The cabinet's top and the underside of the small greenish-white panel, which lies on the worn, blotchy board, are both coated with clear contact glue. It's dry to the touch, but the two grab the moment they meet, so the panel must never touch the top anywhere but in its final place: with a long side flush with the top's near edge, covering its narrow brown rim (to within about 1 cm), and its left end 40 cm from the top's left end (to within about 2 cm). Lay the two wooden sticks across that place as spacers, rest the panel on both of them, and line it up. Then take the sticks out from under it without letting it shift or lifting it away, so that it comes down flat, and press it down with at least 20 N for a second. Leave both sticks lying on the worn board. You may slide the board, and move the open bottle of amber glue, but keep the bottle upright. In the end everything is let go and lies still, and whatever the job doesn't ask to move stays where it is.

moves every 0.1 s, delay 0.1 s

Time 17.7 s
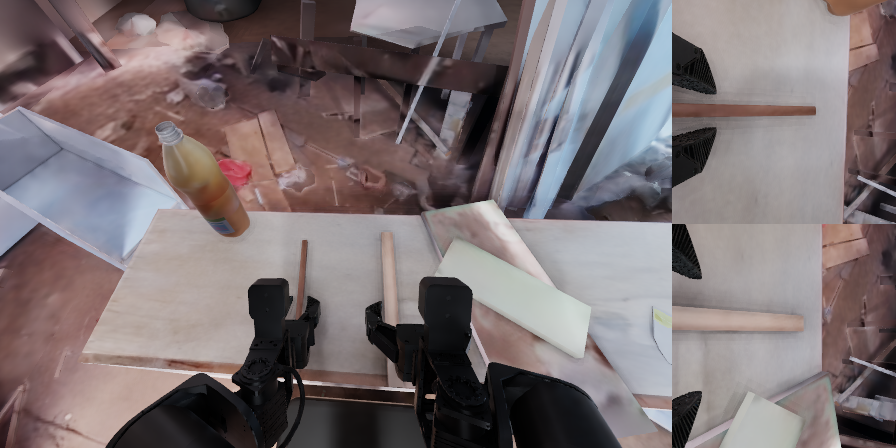C556 R528625287504571571600500494095e588583187 L474635293500571570600500499032e439580172

L480472495504514498467e439487497
L467477494505517500476
L470482492504517500495
L468484491504516501500
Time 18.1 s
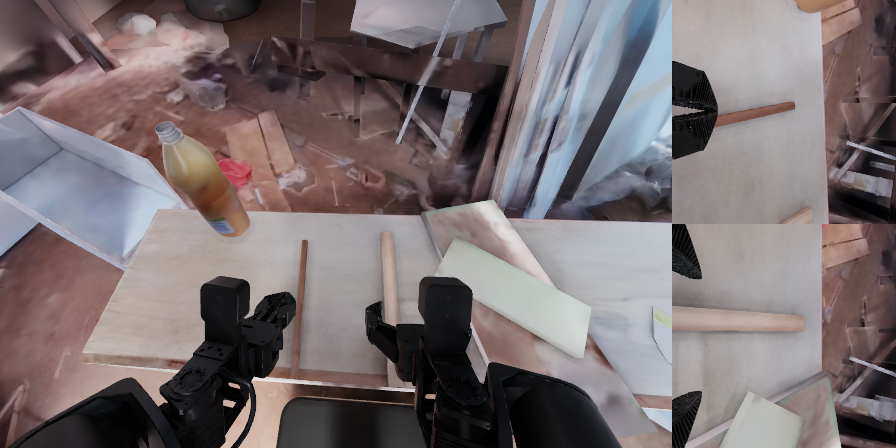C556 R528625287504571571600500494095e588583187 L467625291520567572597497476000e420573171

L470484490504516500500
L469485490503517500500
L469486490503517500500
L468487490503516500500
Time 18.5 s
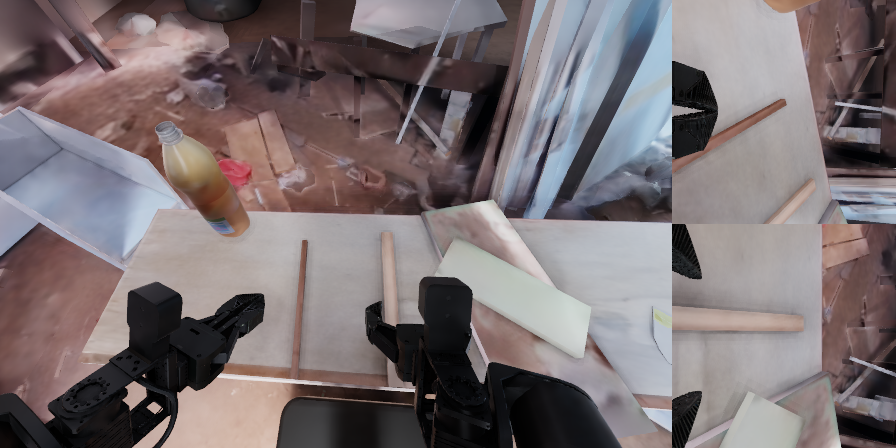C556 R528625287504571571600500494095e588583187 L457617288540561568587497452000e403558167

L468488489503516500500
L468487490503516500500
L468487490503516501500
L472488493503513501500
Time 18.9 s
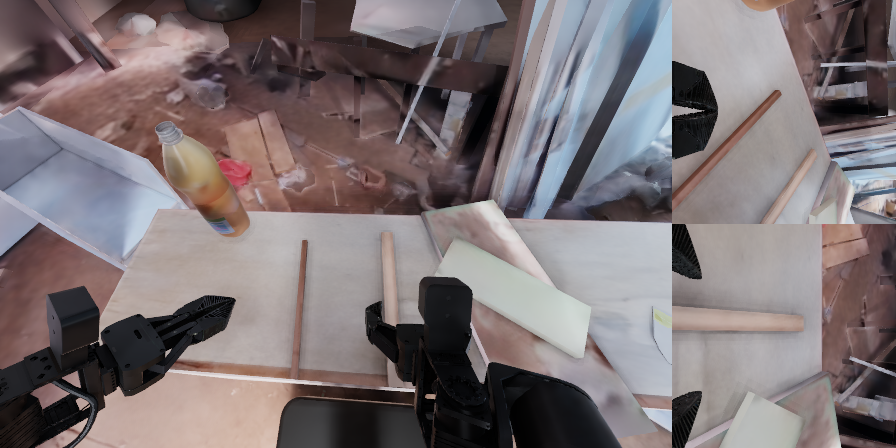C556 R528625287504571571600500494095e588583187 L447611283557557559573498431000e395546165

L476490494503511500500
L486495497502506500500
L492500500
hold
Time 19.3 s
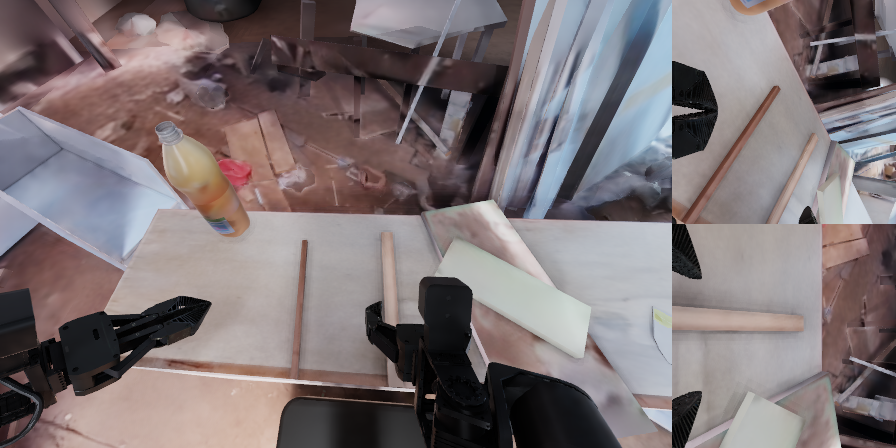C556 R528625287504571571600500494095e589583188 L441609282563556555566500425000e393542165

hold
Re502499501
R499502502499499500500e506499506
R499504504498498501500e511498513
R502506509498497501500e516496520
R505507511497497501500e521494526
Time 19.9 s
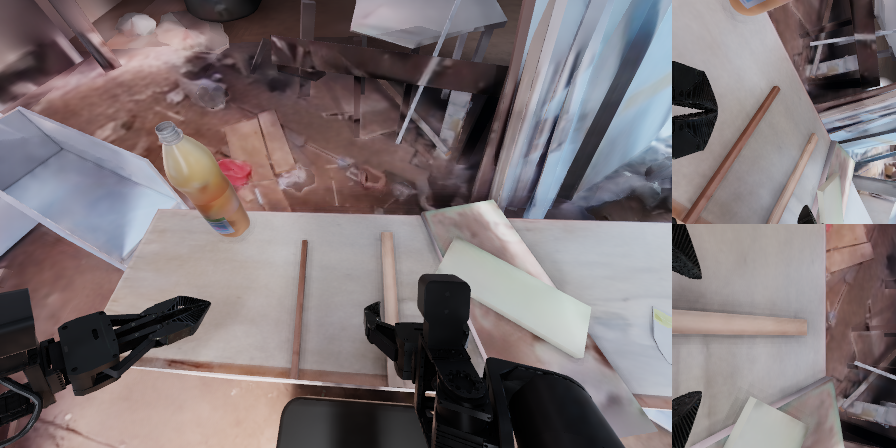C556 R527627288501573568600502496095e592582192 L441609282563556555566500425000e393542165

R510508514496498501500e524491532
R517508518495499500500e526487536
R525507521494500499500e528483538
R533505524493503498500e529479539
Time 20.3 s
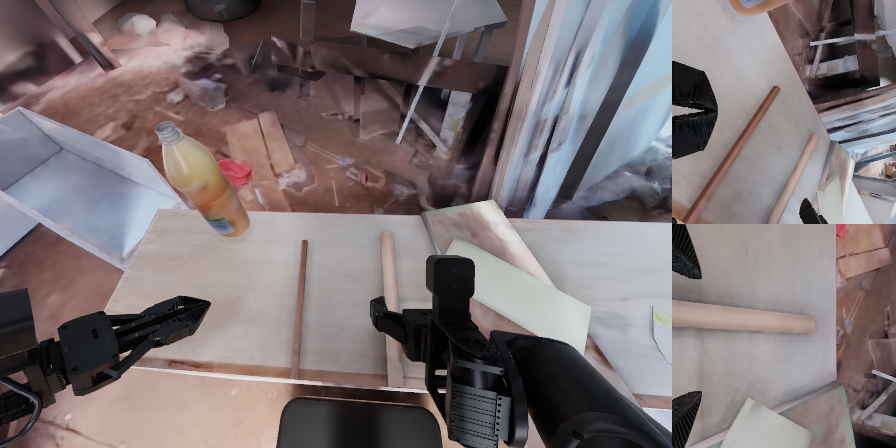C556 R531631292497579561600505498095e601577204 L441609282563556555566500425000e393542165

R542502526493505497500e529474538
R549498528493507497500e529470535
R555493529493510497500e528466531
R559488530493513497500e526464528
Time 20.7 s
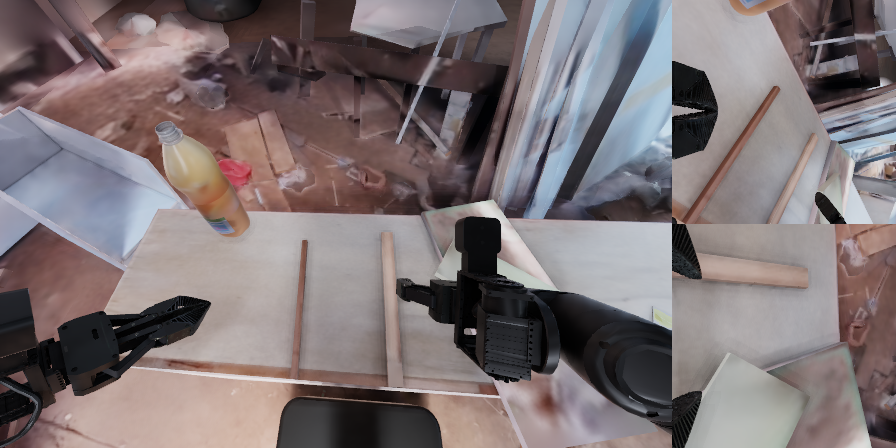C556 R548632300503587550599503488095e612566217 L441609282563556555566500425000e393542165

R561483529494514498500e525463523
R561478527495515498500e523463518
R559476524496516499500e520465513
R553475521497515499500e516468510
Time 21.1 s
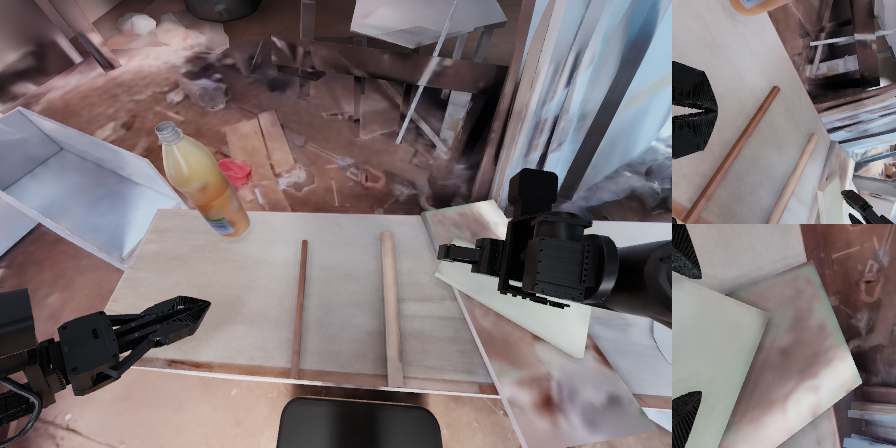C556 R569625309512591539595501468095e621553224 L441609282563556555566500425000e393542165

R547476516497514500500e514472507
R538478513498512500500e511476504
R530482510499509500500e508482502
R518489506499506500500e504489501
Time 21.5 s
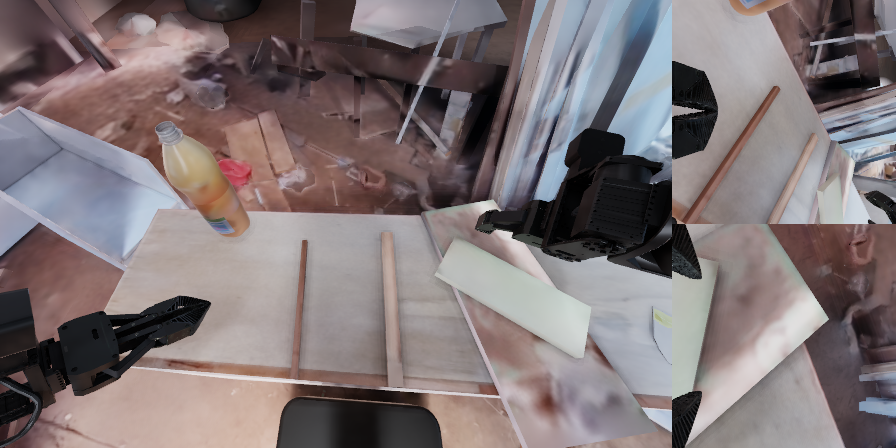C556 R584617313517593533588500453095e625544226 L441609282563556555566500425000e393542165

R509495503e502495500
R503498501
R502500500
R502500500
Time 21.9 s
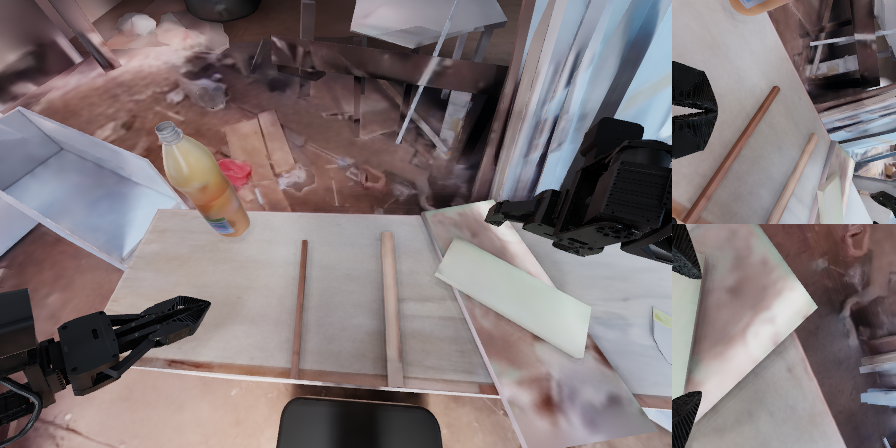C556 R586616314518593532587500451095e626543227 L441609282563556555566500425000e393542165

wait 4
R501510500500502500500
R501521500500504500500
R499530498500505500500
R498532497500506500500
